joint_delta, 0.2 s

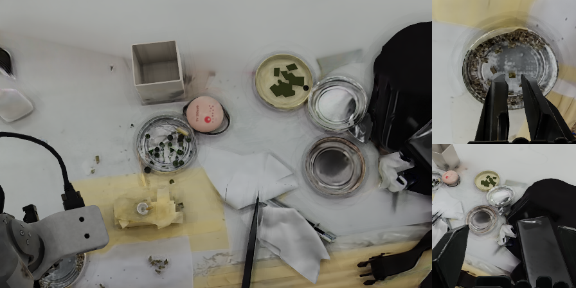R joints 22 -35 -68 -45 18 67 82, 167 -276 188, 75 34 -57, 39 -92 -3, 82. L joints -32 82 -52 -42 -14 68 -49, 163 216 19, -1 0 -100, -97 -26 1, 13. Camera 97 14 711, 26 -3 -96, -13 -99 0

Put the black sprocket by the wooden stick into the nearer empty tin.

L490545561468455496467499
